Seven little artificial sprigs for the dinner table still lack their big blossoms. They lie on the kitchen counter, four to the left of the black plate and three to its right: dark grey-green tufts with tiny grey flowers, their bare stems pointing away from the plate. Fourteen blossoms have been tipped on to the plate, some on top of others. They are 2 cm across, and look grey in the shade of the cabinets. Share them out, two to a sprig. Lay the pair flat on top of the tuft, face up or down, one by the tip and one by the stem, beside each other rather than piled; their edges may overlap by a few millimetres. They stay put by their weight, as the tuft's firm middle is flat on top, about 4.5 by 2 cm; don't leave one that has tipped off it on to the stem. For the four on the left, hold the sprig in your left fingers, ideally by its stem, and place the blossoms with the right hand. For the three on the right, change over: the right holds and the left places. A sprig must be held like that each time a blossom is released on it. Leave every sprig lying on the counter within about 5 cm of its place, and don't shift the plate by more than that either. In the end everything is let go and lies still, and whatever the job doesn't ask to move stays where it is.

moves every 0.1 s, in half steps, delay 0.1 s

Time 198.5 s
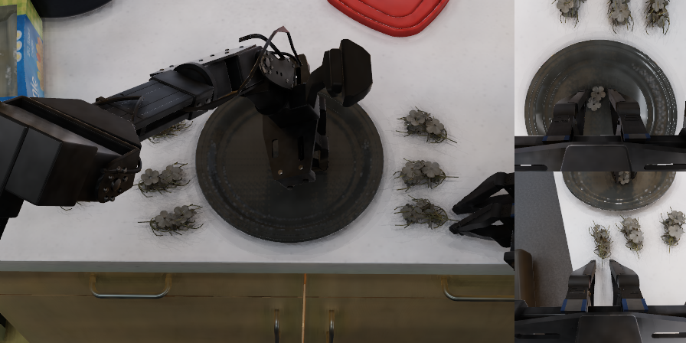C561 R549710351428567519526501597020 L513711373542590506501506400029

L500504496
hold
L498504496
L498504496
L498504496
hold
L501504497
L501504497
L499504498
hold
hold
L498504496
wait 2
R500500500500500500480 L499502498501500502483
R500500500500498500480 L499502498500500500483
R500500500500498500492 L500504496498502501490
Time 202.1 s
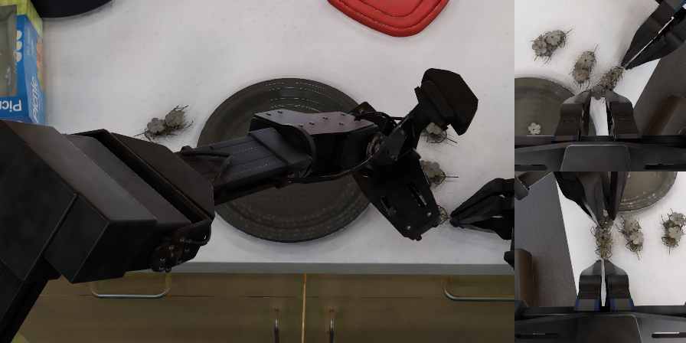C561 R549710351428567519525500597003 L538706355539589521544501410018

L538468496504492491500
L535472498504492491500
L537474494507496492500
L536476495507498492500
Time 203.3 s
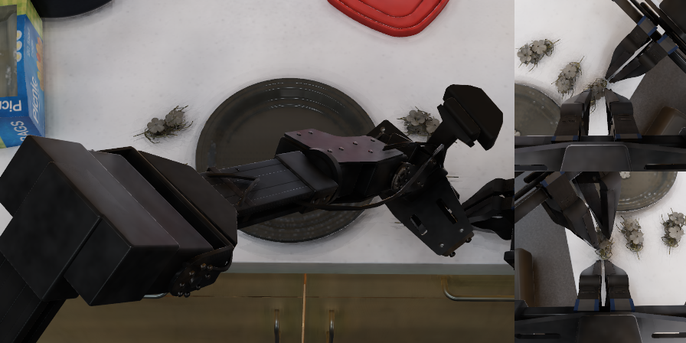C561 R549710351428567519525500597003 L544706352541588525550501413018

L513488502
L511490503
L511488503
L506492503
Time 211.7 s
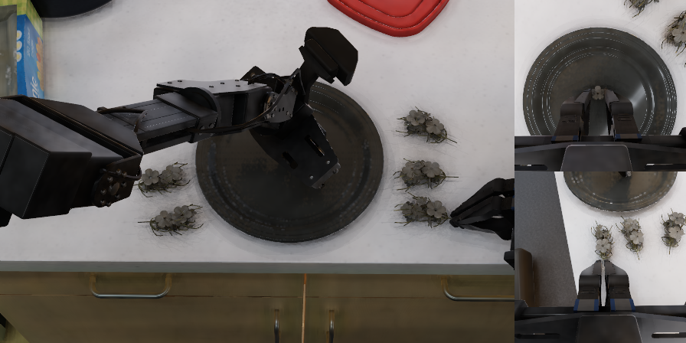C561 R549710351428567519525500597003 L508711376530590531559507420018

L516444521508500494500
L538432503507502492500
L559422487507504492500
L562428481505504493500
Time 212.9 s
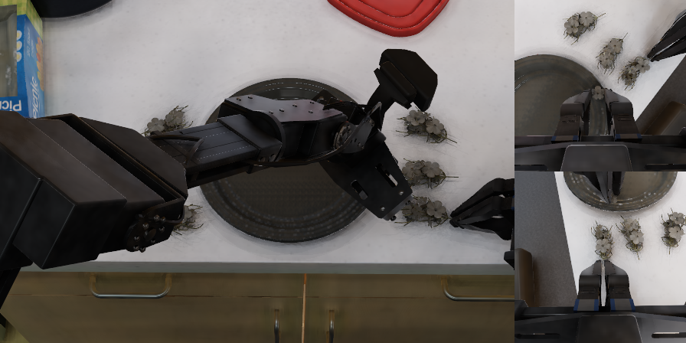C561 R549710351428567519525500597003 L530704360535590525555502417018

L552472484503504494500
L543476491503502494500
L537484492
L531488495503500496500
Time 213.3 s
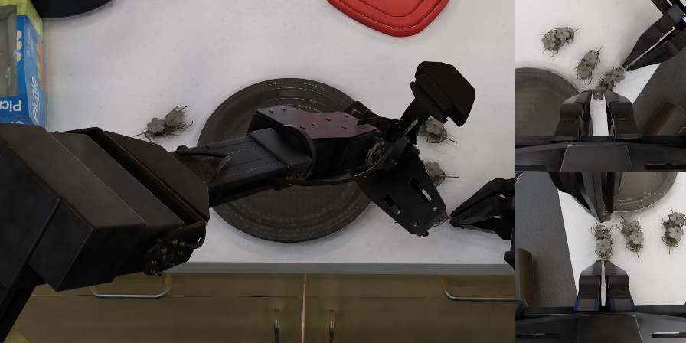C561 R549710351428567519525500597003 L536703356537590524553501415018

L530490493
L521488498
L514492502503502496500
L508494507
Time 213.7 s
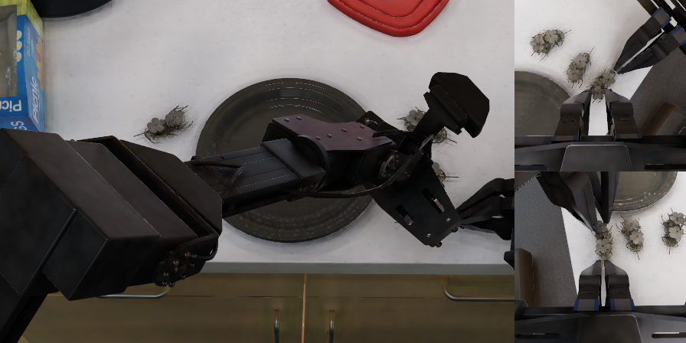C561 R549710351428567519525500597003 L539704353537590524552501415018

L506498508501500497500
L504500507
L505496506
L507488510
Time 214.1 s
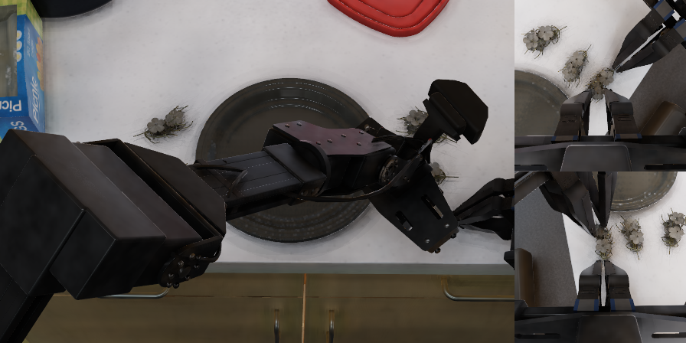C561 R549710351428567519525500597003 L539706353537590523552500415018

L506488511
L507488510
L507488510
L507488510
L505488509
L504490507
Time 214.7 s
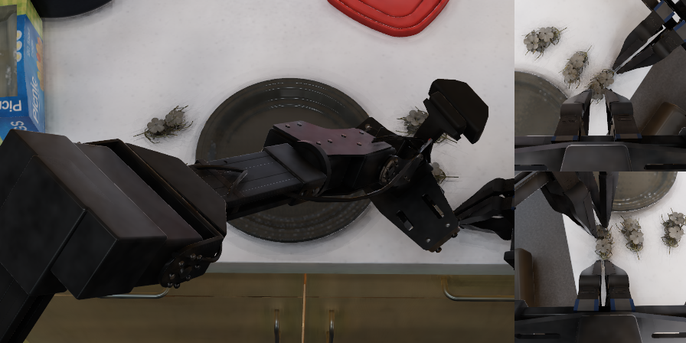C561 R549710351428567519525500597003 L539706353538590523552500415018

L503492505
L502492504
L502494504
L499496503
L499494503
L502494504
L502492504
L503494501
L499496503
L499496503
L501496502
L499496503
L501494502
L501496502
L501496502
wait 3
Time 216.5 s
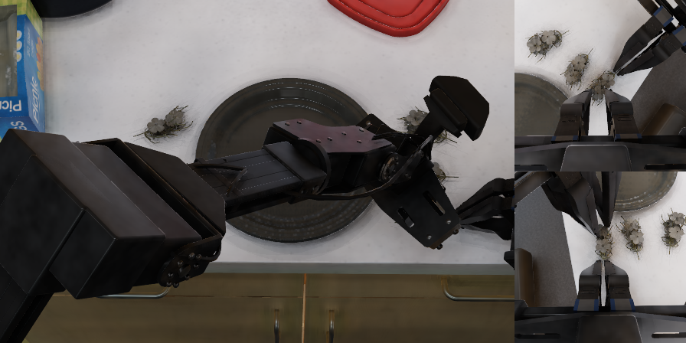C561 R549710351428567519525500597003 L539705354538589524552500415018

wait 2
L502500499500500500514
L502498499500500500511
L502498499500500500507
hold
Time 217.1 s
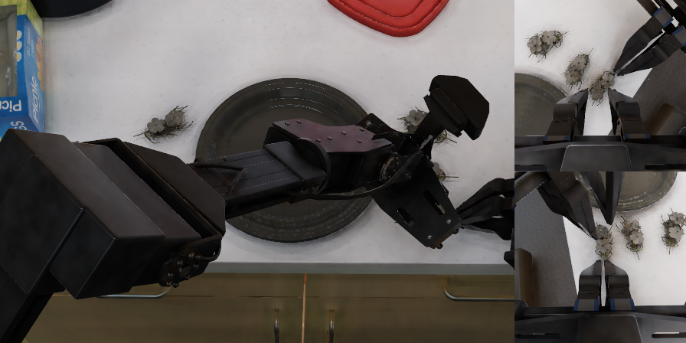C561 R549710351428567519525500597003 L539705354538589524552500415029

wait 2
L508476507504500498500
L516454517506500495500
R500500500500502500518 L496436513506498495500
R500500500500500500518 L471434506
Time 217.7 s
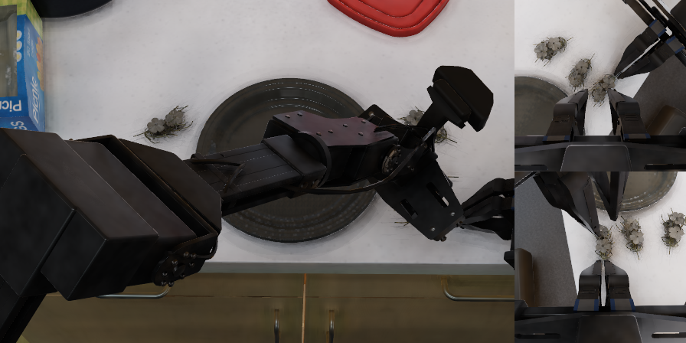C561 R549710351428567519525500597007 L541699355540588526552501415029

R502484499500500500513 L440452498498498501538
R504470498 L419468497496498505538
R504456500 L415480497494496505525
R505448504499500494500 L414482495495496503506
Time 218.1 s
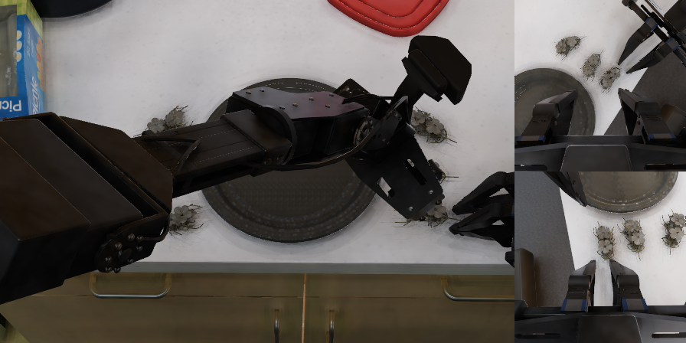C561 R549707350428567518525501597020 L530689356540588526553502415065

R507446505494502488500 L415490488493496504500
R505450506493502486500 L417490492493496504500
R506448508492502481540 L414494491493494504500
R505448509491502478540 L412494492495494503500
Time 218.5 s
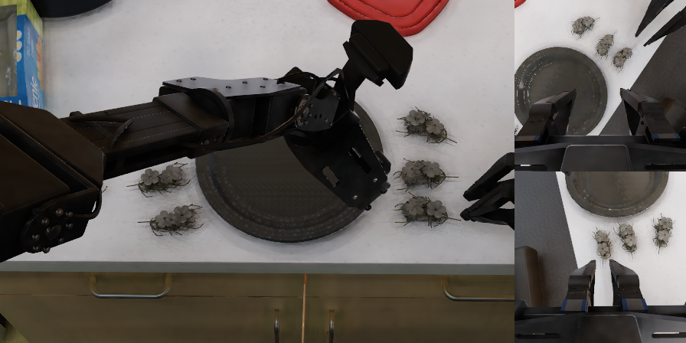C561 R551699351433573516528505596034 L516685356538589525554501416065

R506448511492502477533 L413498489493494504500
R510450515496504475513 L414498491495492503500
R513450520499508476500 L410502488495492503500
R515452524500510478500 L414504486495492503500
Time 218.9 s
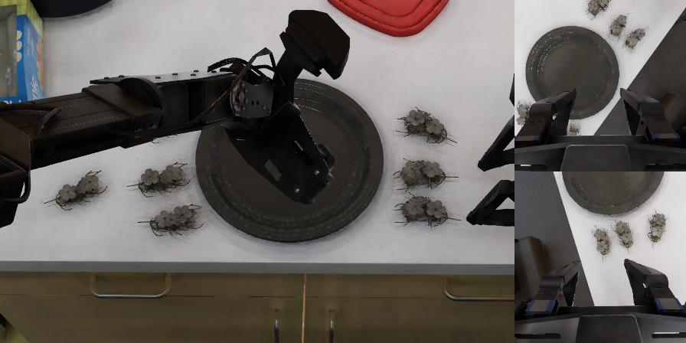C561 R553692352445583513533507594066 L502682355537589525557500418065

R519454528502512478500 L411504490494490501500
R521456532505512479500 L412506487494490501500
R523456535508512480500 L412506487494488501500
R511464530507506487500 L412508487494488501500
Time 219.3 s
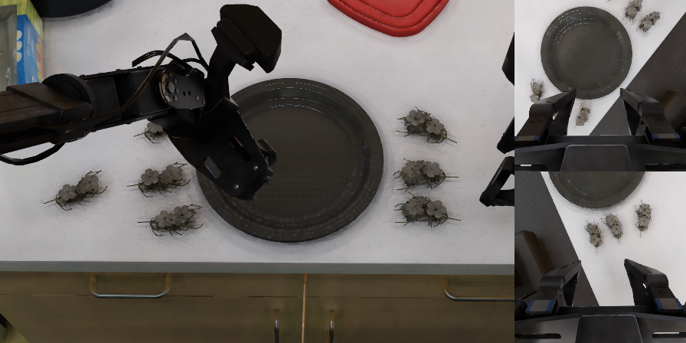C561 R557687354457589515542504591066 L488680355536589527561500421065

R502478521508502494500 L411506486495488503500
R498484517506500499500 L411510486494488501500
R498486514506500499500 L412510483496488500500
R497488515 L412510483496486500500
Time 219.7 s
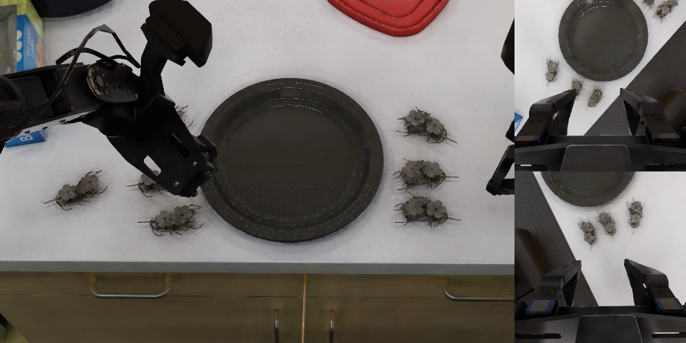C561 R558685355459590516542503591066 L474678355534589529565500424065

R498488514 L415510484496484500500
R498490513 L414512486496484500500
R497492508 L416514483496484500500
R497496504 L421516483496484500500
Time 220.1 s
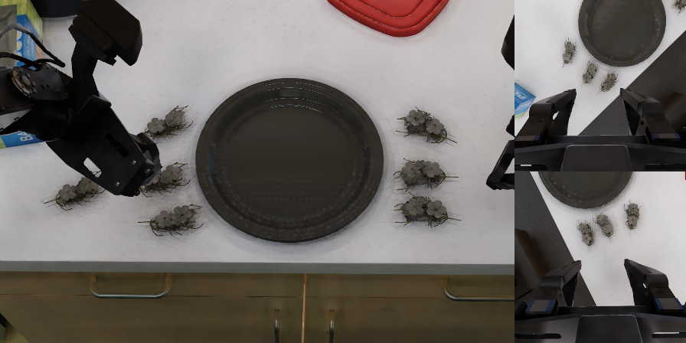C561 R557684357459589518542501591066 L460676355532589533571501430065

L444516484496488500500
L455518483494490501500
L461518482494492501500
L460518485496492500500
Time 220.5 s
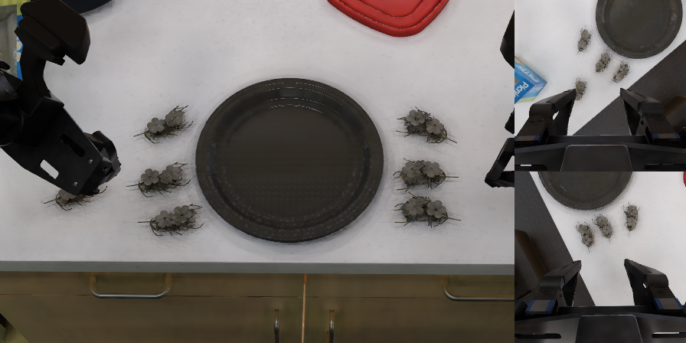C561 R557684357459589519542501591066 L451675355530588536575502434065

L464520483493492499500
L473520483493492499500
L477520483493494499500
L480520483494494501500
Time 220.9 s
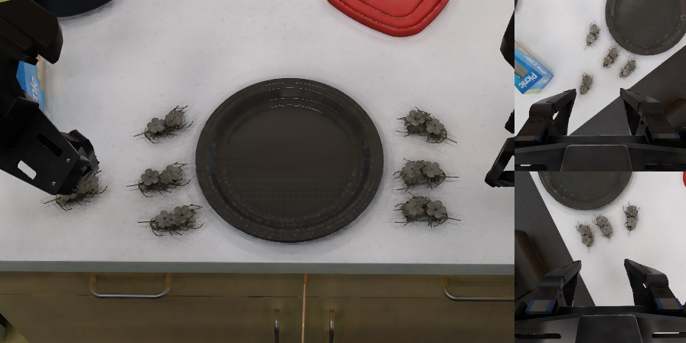C561 R557684357459589519542501591066 L446675355528588538578502437065

L478522484494494501500
L480522483493496499500
L483522484493496499500
L488522481493496499500
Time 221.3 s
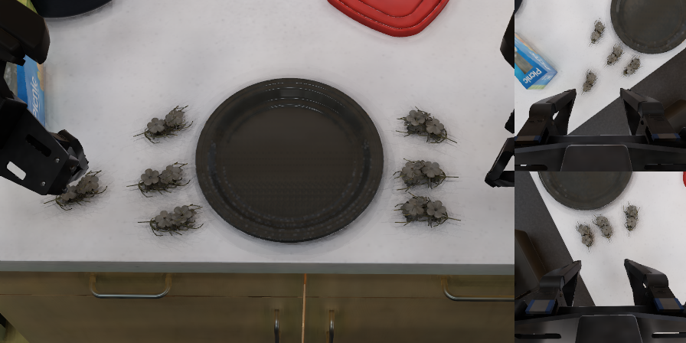C561 R557684357459589519542501591066 L443675355527588539579502439065

L495522482493498499500
L495522482493500499500
L495520487493500499500
L496522484493498499500
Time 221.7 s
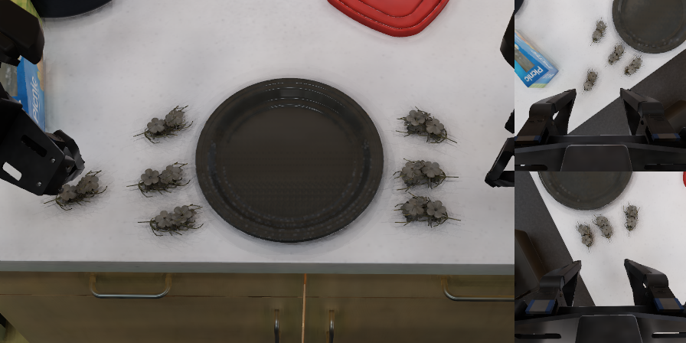C561 R557684357459589519542501591066 L443675354527588539579502439065

L497520486493498499500
L499518489494500501500
L499514494
L500510496
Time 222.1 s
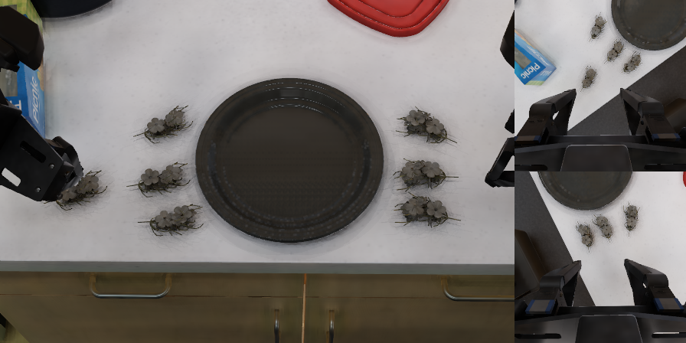C561 R557684357459589519542501591066 L443677353527589537579501439065

L499506498
hold
hold
hold
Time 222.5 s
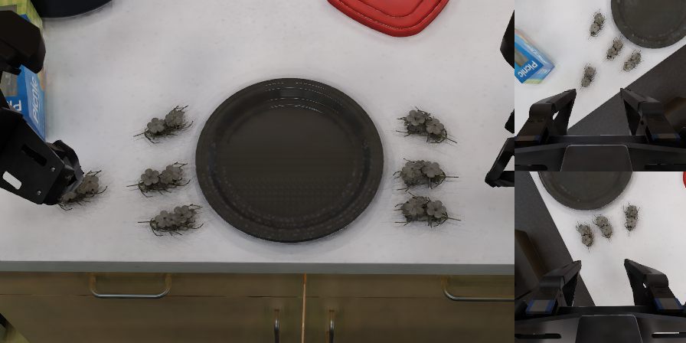C561 R557684357459589519542501591066 L443677353527589536580501439065

hold
hold
hold
hold
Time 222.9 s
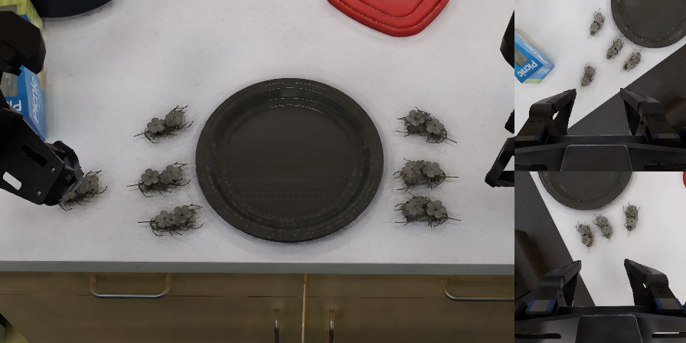C561 R557684357459589519542501591066 L443677353527589536580501439065

hold
hold
hold
hold
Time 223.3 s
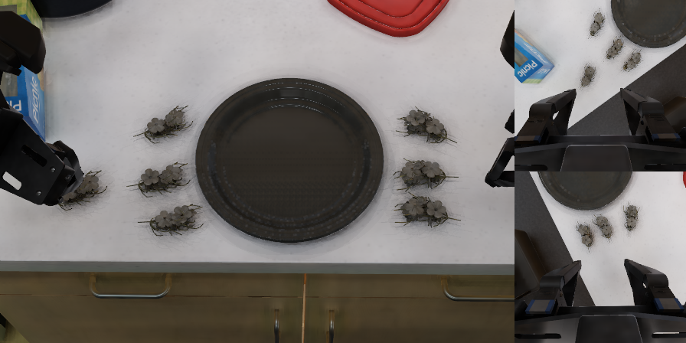C561 R557684357459589519542501591066 L443677353527589536580501439065

hold
hold
hold
hold
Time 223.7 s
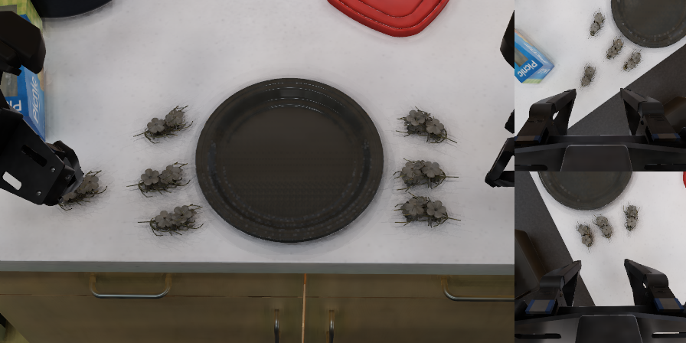C561 R557684357459589519542501591066 L443677353527589536580501439065

done
